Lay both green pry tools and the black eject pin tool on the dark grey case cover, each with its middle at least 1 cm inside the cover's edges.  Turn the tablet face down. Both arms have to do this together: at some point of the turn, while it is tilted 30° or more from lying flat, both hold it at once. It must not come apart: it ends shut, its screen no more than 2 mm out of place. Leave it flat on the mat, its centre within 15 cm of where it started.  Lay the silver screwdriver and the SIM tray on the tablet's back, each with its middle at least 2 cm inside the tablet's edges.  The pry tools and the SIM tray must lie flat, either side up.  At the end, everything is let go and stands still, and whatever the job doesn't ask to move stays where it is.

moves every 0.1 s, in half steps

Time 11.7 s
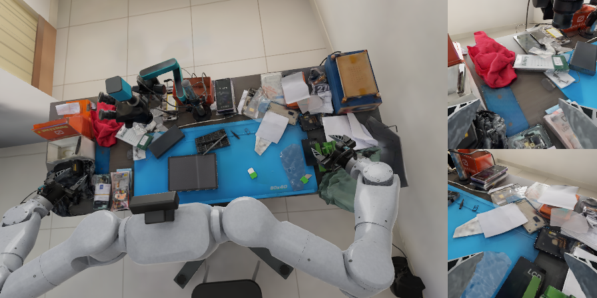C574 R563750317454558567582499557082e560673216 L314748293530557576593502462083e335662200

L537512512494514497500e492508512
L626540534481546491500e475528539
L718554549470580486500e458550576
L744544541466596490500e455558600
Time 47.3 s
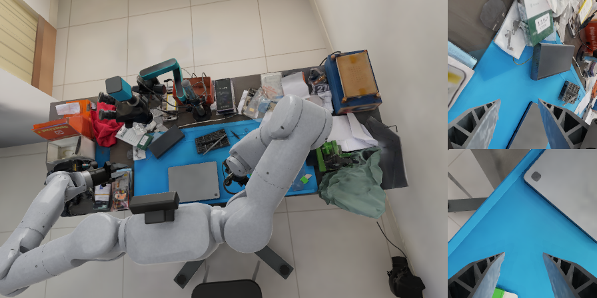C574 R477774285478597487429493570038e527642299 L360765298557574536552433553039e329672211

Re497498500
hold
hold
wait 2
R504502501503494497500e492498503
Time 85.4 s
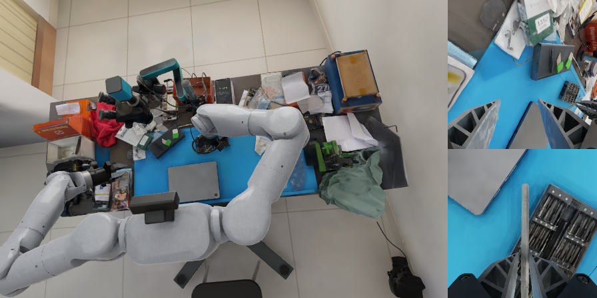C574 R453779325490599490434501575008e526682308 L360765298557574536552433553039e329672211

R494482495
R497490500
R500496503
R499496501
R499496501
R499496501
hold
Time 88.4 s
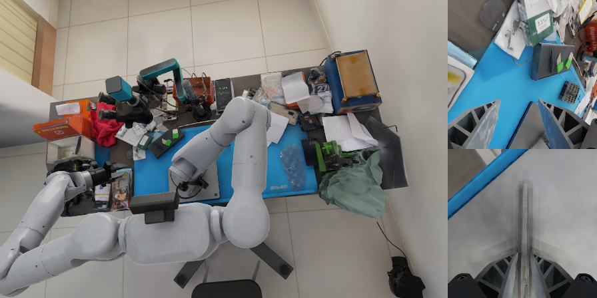C574 R434785284492599489418500557016e496674316 L360765298557574536552433553039e329672211

R499502501500500500510
hold
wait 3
R501490499
R501478499
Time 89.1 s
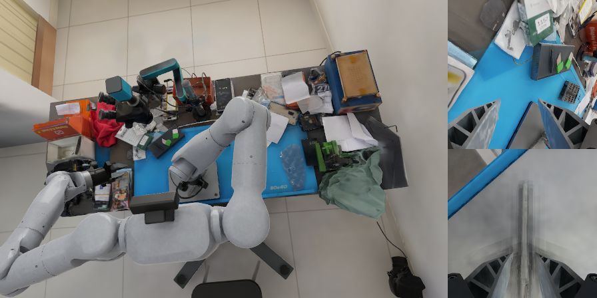C574 R434784284493599488417500556021e496674316 L360765298557574536552433553039e329672211

R499480501
R499478504501500501520
R500472503500500500520
R499466504500500500511
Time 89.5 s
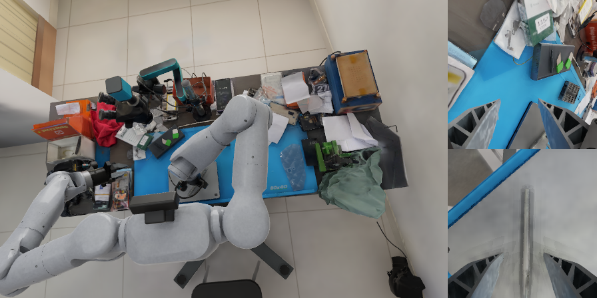C574 R434780284493599488417501556040e497671316 L360765298557574536552433553039e329672211

R497478506
R497492503
R500498500
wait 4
R505500521501504501500e514498499
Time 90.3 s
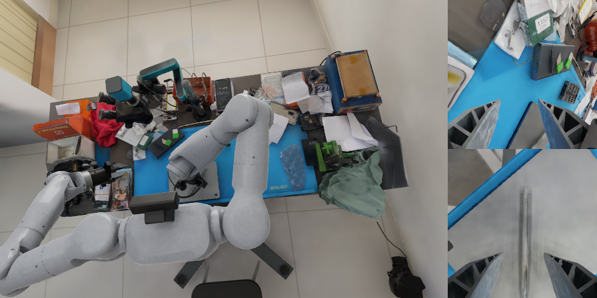C574 R434778284492599488417500556040e500669315 L360765298557574536552433553039e329672211

R525506577504512501500e542492495
R559514649507524498500e576486488
R609516704510534495500e602484477
R661510722512540492500e619482465
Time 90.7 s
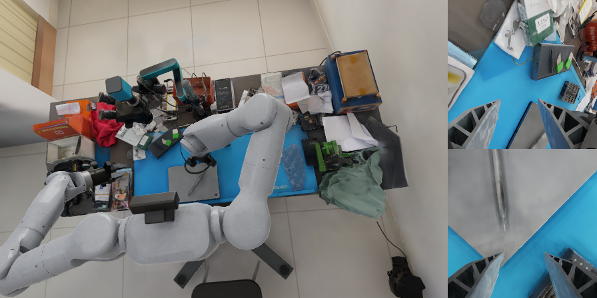C574 R449780313492599494427498568040e513667312 L360765298557574536552433553039e329672211

R704502704512540490500e621486453
R720496662508536488500e609490448
R699494611505528488500e587494452
R636496562502518491500e554498468
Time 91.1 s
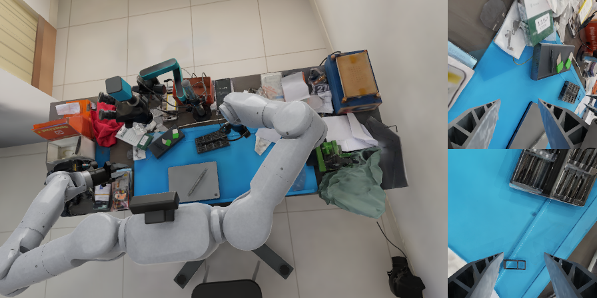C574 R486780342499600500442500581040e532665304 L360765298557574536552433553039e329672211

R561498523501510496500e522500485
R516500506
hold
hold
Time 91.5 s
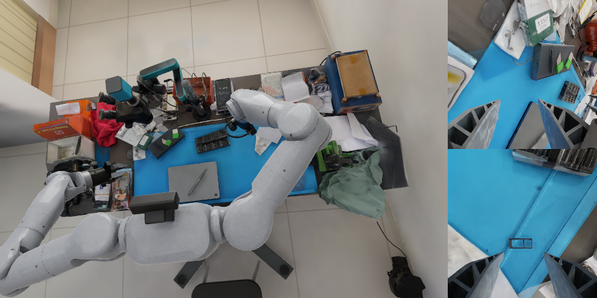C574 R491779344500600500444500583040e534666303 L360765298557574536552433553039e329672211

hold
R504512498
R506524497
R507532495
R506532497500498500500
